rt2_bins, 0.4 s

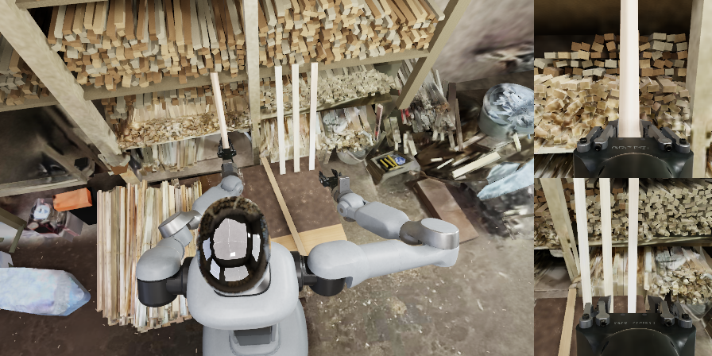R 532 -366 330, 84 10 -53, 12 -99 0, 55. L 772 106 288, 99 12 -10, 12 -99 0, 30. Camera -174 -48 1597, 47 -3 -88, -6 -100 0

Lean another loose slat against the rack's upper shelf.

0 128 128 128 128 128 128 115 130 128 124 128 128 128 219
